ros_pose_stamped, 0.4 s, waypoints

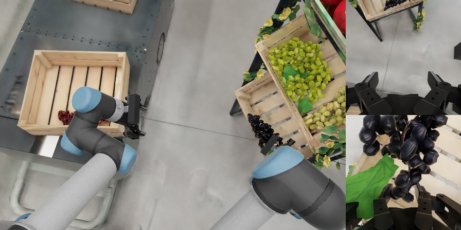R 576 -464 519, 40 -28 -87, 79 -38 48, 40. L 494 133 796, 17 -48 -86, -98 -19 -9, 85. Camera 168 -42 1788, 35 7 -93, 20 -98 0
right_pose: {position: {x: 0.5763, y: -0.4644, z: 0.5191}, orientation: {x: 0.824, y: 0.507, z: 0.100, w: 0.230}}
right_gripper: {position: 0.0400}
left_pose: {position: {x: 0.4943, y: 0.1330, z: 0.7955}, orientation: {x: 0.735, y: -0.625, z: 0.228, w: 0.131}}
left_gripper: {position: 0.0847}

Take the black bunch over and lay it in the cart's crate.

right_pose: {position: {x: 0.5626, y: -0.4429, z: 0.5548}, orientation: {x: 0.819, y: 0.514, z: 0.120, w: 0.226}}
right_gripper: {position: 0.0034}
left_pose: {position: {x: 0.4944, y: 0.1330, z: 0.7957}, orientation: {x: 0.736, y: -0.625, z: 0.228, w: 0.130}}
left_gripper: {position: 0.0848}
